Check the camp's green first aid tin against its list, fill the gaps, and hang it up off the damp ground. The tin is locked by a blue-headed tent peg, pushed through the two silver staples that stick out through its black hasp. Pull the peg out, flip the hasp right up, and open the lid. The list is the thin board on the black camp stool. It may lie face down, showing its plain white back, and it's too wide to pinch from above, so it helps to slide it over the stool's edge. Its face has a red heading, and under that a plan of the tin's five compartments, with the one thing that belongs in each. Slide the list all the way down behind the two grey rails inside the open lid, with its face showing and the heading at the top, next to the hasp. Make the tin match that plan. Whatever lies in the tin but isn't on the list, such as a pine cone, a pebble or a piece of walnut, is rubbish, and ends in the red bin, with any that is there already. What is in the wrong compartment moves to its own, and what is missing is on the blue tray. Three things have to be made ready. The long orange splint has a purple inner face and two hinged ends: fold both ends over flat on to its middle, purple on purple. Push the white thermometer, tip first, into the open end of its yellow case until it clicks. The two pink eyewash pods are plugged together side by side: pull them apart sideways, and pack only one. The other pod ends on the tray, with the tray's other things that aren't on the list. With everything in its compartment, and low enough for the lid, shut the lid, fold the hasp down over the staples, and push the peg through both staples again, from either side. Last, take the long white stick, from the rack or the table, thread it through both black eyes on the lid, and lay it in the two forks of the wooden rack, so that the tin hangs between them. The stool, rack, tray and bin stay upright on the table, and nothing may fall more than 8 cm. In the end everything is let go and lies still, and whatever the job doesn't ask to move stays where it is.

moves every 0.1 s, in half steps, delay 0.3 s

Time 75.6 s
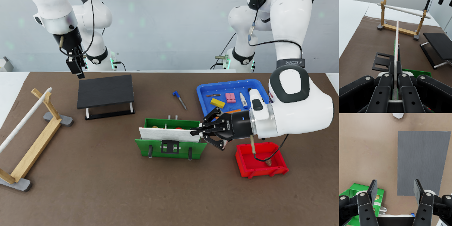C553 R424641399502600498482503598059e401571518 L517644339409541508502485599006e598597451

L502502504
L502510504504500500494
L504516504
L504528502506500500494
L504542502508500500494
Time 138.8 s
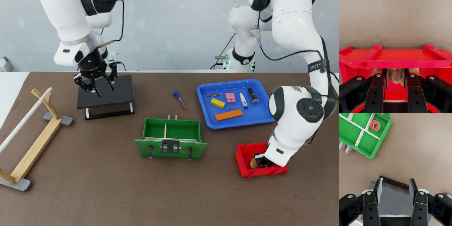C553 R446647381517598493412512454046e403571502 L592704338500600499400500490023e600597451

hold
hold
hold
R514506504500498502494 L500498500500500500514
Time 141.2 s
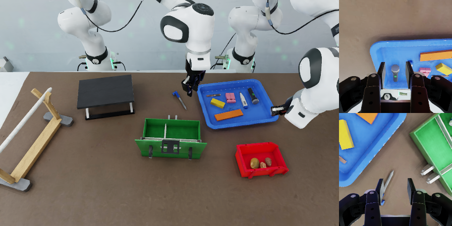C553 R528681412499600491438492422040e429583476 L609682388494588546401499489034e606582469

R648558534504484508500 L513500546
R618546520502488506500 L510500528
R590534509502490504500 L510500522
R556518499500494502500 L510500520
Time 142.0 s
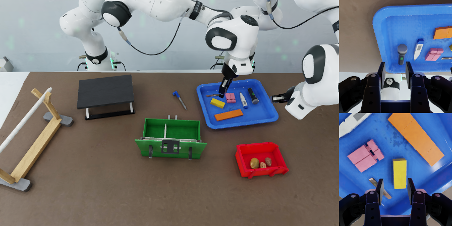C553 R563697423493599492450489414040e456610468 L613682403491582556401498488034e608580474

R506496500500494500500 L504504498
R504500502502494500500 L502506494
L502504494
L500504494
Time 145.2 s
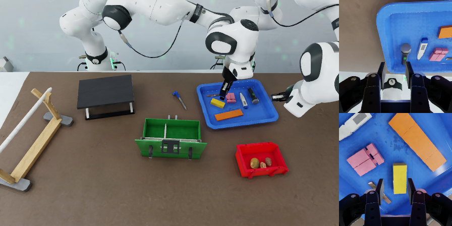C553 R563700422495600495451494413040e456612466 L614682404494583556401500489034e608579476

R484520510
R488516510
R490512508
R490512506
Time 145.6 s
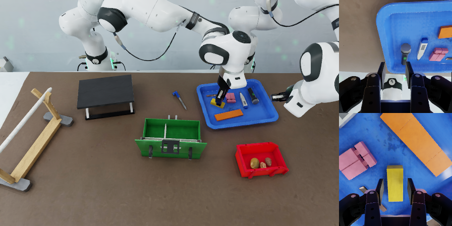C553 R561707420498600500451499413040e453612462 L614682404494583556401500489034e608579476

R490514502
R490512500
R490510500
R492510498
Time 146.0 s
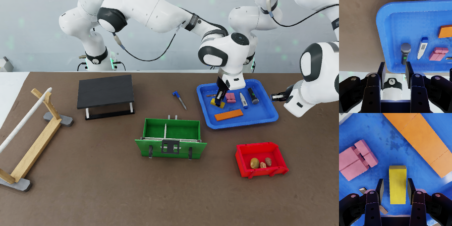C553 R560709421499600500452500413040e453612462 L614682405494583556401500489034e608579476

R492508498
R492506498
R494506498
R494504496
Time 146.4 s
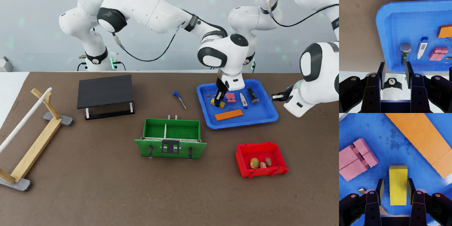C553 R560710422499600501452500412040e453612462 L614682405494583556401500489034e608579476

R494504496
R492504498
R490500498
R492496500
R494492500
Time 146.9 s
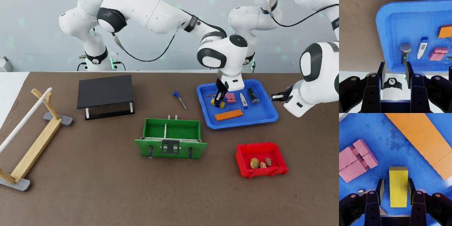C553 R560711421500600500452500412040e453612462 L614682405494583556401500489034e608579476

R498492502
R500496502
hold
hold
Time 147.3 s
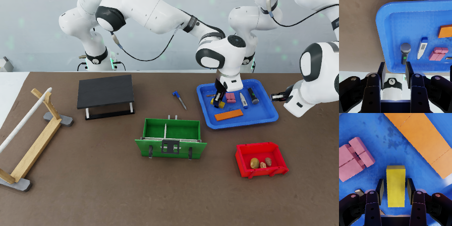C553 R559711421500600500452500412040e452611462 L614682405494583556401500489034e608579476

R502504500
hold
R504502500
R504502500
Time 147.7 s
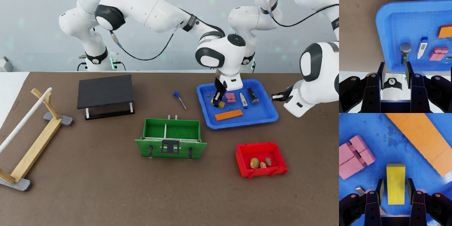C553 R559711421500600500452499412040e452610462 L614682405494583556401500489034e608579476

R504502500
R504502500
R504502500
R504502500
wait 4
R502502498500500500460
R504502498500500500460
R504502500500500500461
R504502500500500500473
R502502500500500500473
R502502500500500500473
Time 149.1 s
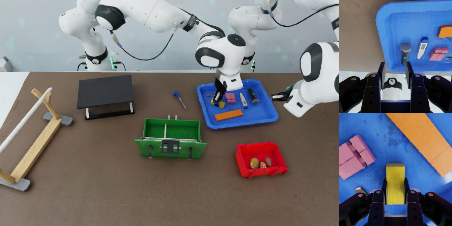C553 R559711421500600499452499412026e452610462 L614682405494583556401500489034e608579476

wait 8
R500492500 L490506504
R500482500 L478514506
R494460496502506500490 L450536511
R488438494502514498490 L424558517
R468426486502536496490 L408576521
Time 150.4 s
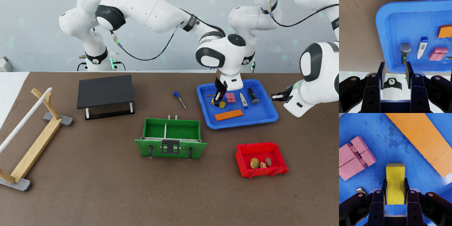C553 R559711421500600499452499412026e452610462 L613682405494583556401500489034e607579476

R448418477502554494490 L400586521
R420422467504578494490 L420576519
R398430461506592492490 L442562513
R387440459508602492490 L470540508
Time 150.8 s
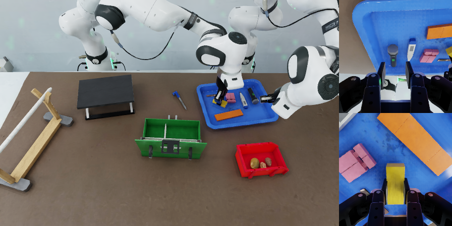C553 R561706420503600501443502418026e451609462 L603687406493582556401500489034e606579476

R380446460508606490490 L488524502
R378450462510608490490 L498516500
R380452466512608490490 L500512500
R380452468514608492490 L500512500
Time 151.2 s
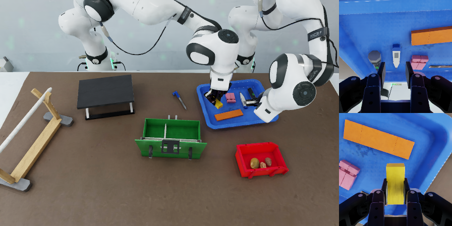C553 R552698412508600503413509452026e444601463 L593695409494582557401500490034e603580474

R382452468516608492490 L500512500
R384452469518608492490 L500512502
R386452469518608490490 L500508504
R386452469520608490490 L500504504
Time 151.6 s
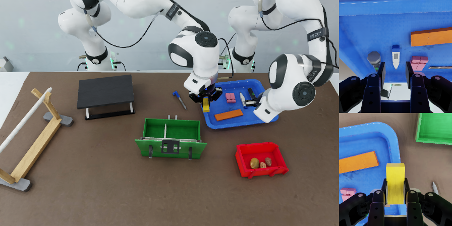C553 R539692404516599505401515506026e435592465 L593695408494582557401500489034e603580474

R388452471522608492490
R388454471526606492490
R390454471528606492490 L500496500
R396456475528598492490 L500494500
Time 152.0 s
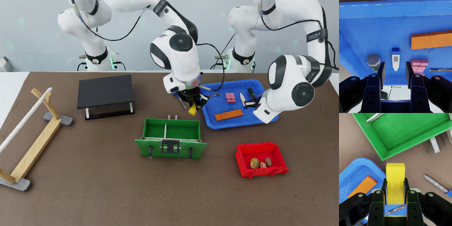C553 R527687396523597506420516558026e428586469 L593697409494583556401500489034e603580474

R402460477528592492490 L500494500
R420466491522572494490 L500496500
R434472501516554496490
R454480513510532500490
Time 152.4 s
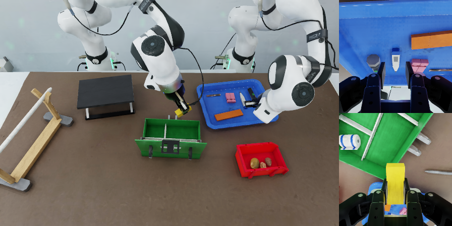C553 R514682388531595506461506592026e422583472 L593697409494583556401500489034e603580474

R468484522506518500490
R474486524502510500490
R476488524502506500490
R474486522
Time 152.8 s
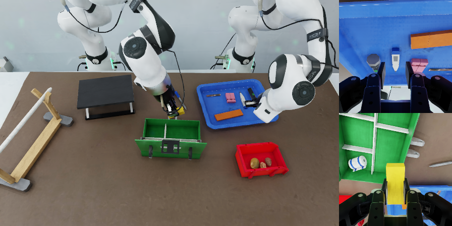C553 R508679384534594506486499599026e419581473 L593696408494583556401500489034e603579474

R474486522
R476486520
R480490518
R488494512
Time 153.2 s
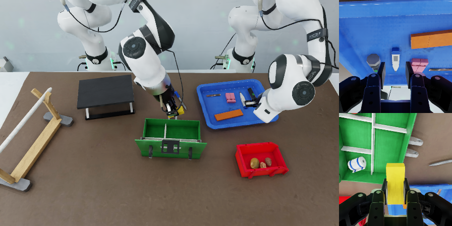C553 R507679385535594506488498599026e419581474 L593696408494583556401500489034e603579474

R496500506
R502504500
R506506496
R508504494
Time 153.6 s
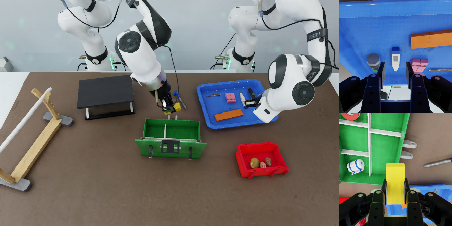C553 R504677387534594505489498599026e417579477 L593696409494583556401500489034e603579474

R508504494
R508504494
R508504492
R506504492
R506504492
R506502492
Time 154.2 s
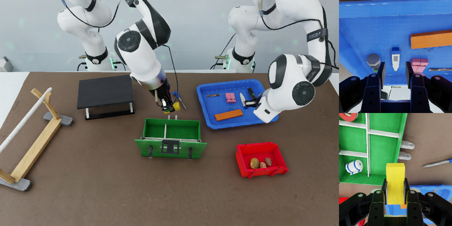C553 R504677388534594506489498599026e416578478 L593696409494583556401500489034e603579474

R506502492
R506500494
R504498496
hold
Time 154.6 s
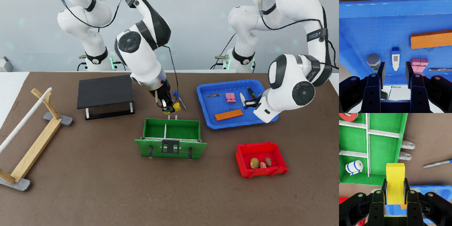C553 R504678387534594506489498599026e417578477 L593696409494583556401500489034e603579474

hold
hold
hold
hold
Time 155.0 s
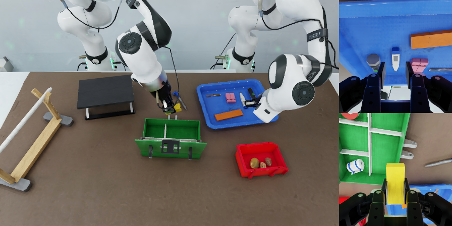C553 R505678387535594506489498599026e417579476 L593696409494583556401500489034e603579474

L500506504
L498514510
L498528520
L496542526
L496538520
L494538520
L494534516
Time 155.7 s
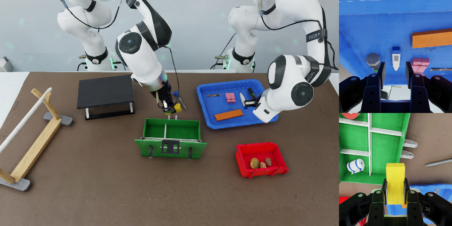C553 R505678386535594506489498599026e417579476 L593698410494582557401500489034e603579474

L494534514
L494526510
L492522508
L492520506
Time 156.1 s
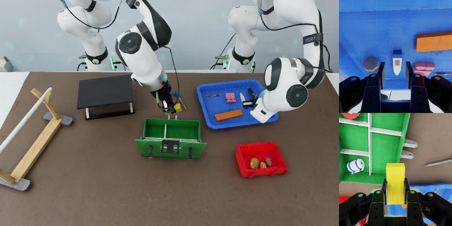C553 R505678386535594506489498599026e417579476 L593703414494582557401501489034e603579474

L492518504
L492520504
L492520506
L492516502
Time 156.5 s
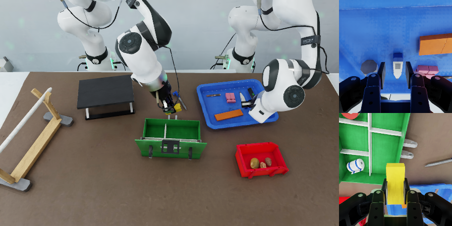C553 R505678387535594506489498599026e417579476 L593706416494582557401501489034e603579474

L492514502
L492512500
L492510498
L492508496
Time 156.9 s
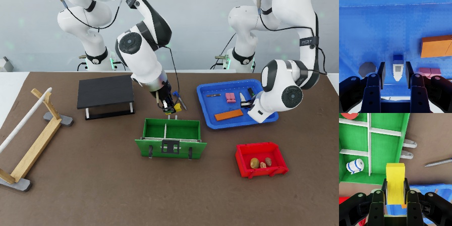C553 R505678387535594506489498599026e417579476 L593708417494582557401501489034e603579474

L492506496
L492506494
L494504496
L496502498
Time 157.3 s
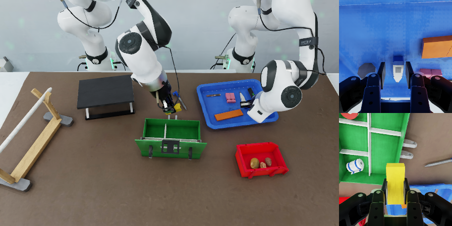C553 R505678387535594506489498599026e417579476 L593709418494582557401501489034e603579474

hold
hold
hold
hold
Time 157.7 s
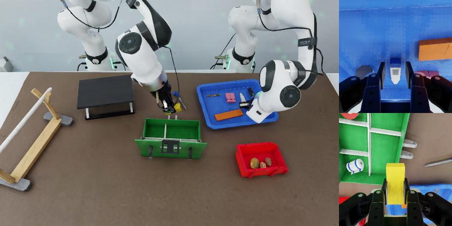C553 R505678387535594506489498599026e417579476 L592709417494583556401500489034e603579475

L502500500500500502466
L502500500500500502466
L502500500500500502468
L502500500500500502483
L502500500500500502484
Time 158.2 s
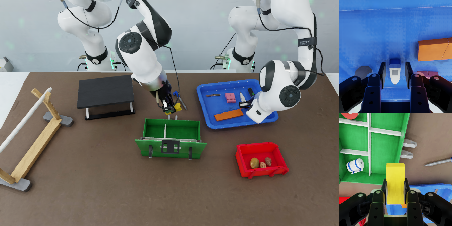C553 R505677387535594506489498599026e417579476 L592709417494583556401500489024e603579475

L502500500500500500484
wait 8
L502492496
L502484490
L500462476498498498490
L498444464498494498490
L477420452494476490490
L459402443490460484490
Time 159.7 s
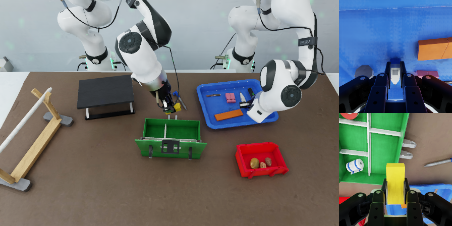C553 R505677387535594506489498599026e417579477 L592709417493583555401500488016e603579475

L425394443484432474490
L397390445480414468490
L377390450480400468490
L369392450478392470490
